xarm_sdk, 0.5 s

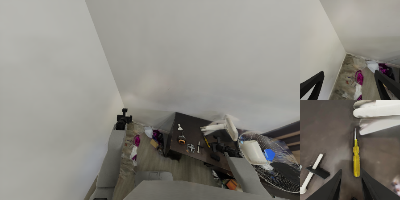R 379 -530 78, 55 4 -83, 8 -100 1, 32. L 591 300 219, 78 10 -62, 0 -99 -16, 89. Base. Camera 158 59 958, 66 0 -75, 1 -100 0
right.set_servo_cartesian([379.5, -529.7, 77.6, 179.5, -33.5, 5.0])
right.set_gripper_position(302)
left.set_servo_cartesian([591.4, 299.7, 218.9, -165.7, -50.2, -11.2])
left.set_gripper_position(841)
base.move(0.0, 0.0, 0.0)

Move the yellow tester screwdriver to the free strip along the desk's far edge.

right.set_servo_cartesian([380.9, -532.7, 63.0, 179.9, -33.2, 5.1])
right.set_gripper_position(303)
